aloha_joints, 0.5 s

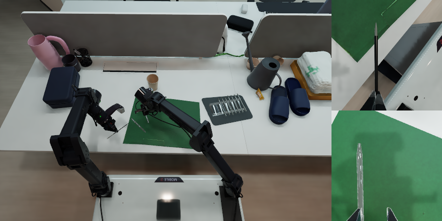R joints 50 142 140 -65 14 27, 405 99 82, 39 13 -91, 33 -95 0, 27. L joints 5 96 83 -92 25 53, 251 256 144, -23 -44 -87, -63 -61 48, 2. Camera -102 11 958, 49 0 -87, 0 -100 0
[0.096, 1.672, 1.450, -1.602, 0.435, 0.933, 0.02, 0.867, 2.478, 2.439, -1.126, 0.243, 0.471, 0.31]

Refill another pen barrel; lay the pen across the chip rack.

[0.096, 1.672, 1.450, -1.602, 0.435, 0.933, 0.00, 0.883, 2.619, 2.456, -0.906, 0.288, 0.448, 0.31]
